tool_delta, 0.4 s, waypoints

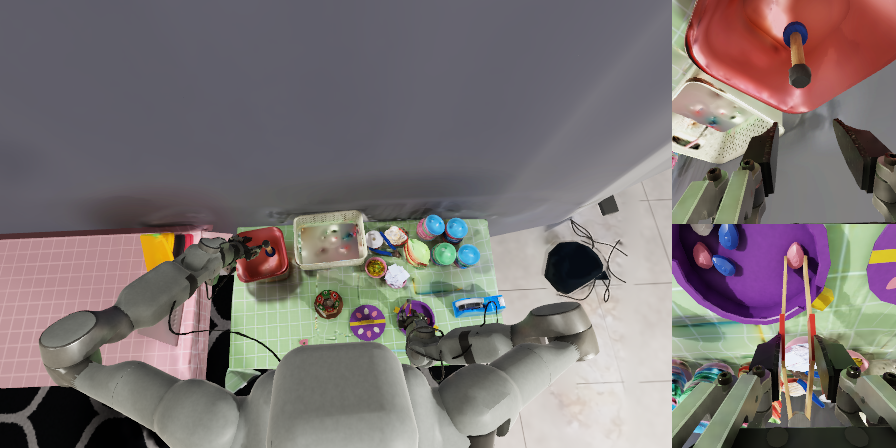R 225 1400 221, -1 86 51, -100 -1 -1, 27. L -282 1282 428, 30 83 47, -84 0 53, 41. Camera 1486, -1 93 36, 100 1 0

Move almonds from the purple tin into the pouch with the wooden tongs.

R490502482501501501491 L501500500500501500501
